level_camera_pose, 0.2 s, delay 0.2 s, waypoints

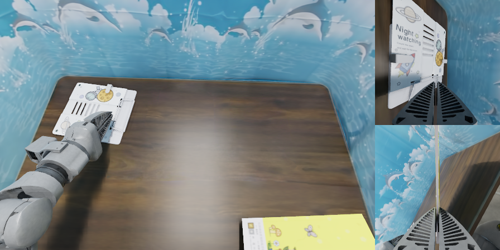R 169 459 -149, 9 29 95, 45 84 -30, 5. L -250 501 270, 8 54 84, 3 -84 54, 4. Camera 563, -1 90 43, 100 1 0
R542615213509529595545584470005 L437625318508554584503416554004

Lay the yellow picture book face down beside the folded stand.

R541610219507529595558576472000 L442622311512551585503414551010
